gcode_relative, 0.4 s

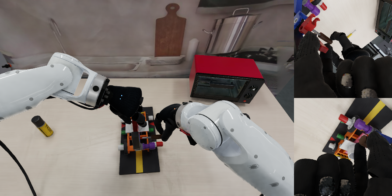R 370 -53 214, -35 47 -81, -93 -7 36, 10, tips 3 -145 188, 7 -163 182, -4 -127 90, 6 -125 86, 10 -127 69. L 371 30 288, 2 -1 -100, 6 -100 1, 10, tips -15 149 186, -14 161 176, -11 134 94, -1 132 79, 10 126 67. Camera 93 -15 699, 68 1 -73, 0 -100 -2

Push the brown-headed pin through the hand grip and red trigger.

T1 G91 G1 X-0.3 Y0.0 Z-0.1 A0.0 B0.0 C0.0 S0.0
T2 G91 G1 X0.1 Y0.4 Z-8.3 A-0.1 B0.0 C0.0 S0.0
